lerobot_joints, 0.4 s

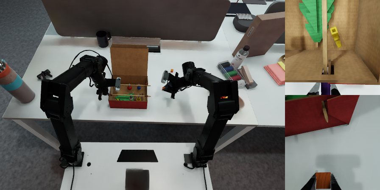R joints 7 106 70 -33 -39 -63, 380 -148 67, 18 67 -72, 97 -24 1, 15. L joints -15 105 83 -64 9 76, 334 179 78, 0 -17 -99, -100 2 -1, 11. Camera -182 -1 871, 54 -2 -84, 0 -100 3
{"right_j1.pos": 6.7, "right_j2.pos": 106.3, "right_j3.pos": 69.7, "right_j4.pos": -33.4, "right_j5.pos": -39.1, "right_j6.pos": -63.3, "right_grip.pos": 18, "left_j1.pos": -15.5, "left_j2.pos": 104.5, "left_j3.pos": 83.2, "left_j4.pos": -63.8, "left_j5.pos": 9.3, "left_j6.pos": 76.0, "left_grip.pos": 12}

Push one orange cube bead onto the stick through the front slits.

{"right_j1.pos": 10.1, "right_j2.pos": 104.9, "right_j3.pos": 68.6, "right_j4.pos": -37.8, "right_j5.pos": -41.3, "right_j6.pos": -68.3, "right_grip.pos": 0, "left_j1.pos": -15.5, "left_j2.pos": 104.5, "left_j3.pos": 83.2, "left_j4.pos": -63.8, "left_j5.pos": 9.2, "left_j6.pos": 76.0, "left_grip.pos": 0}
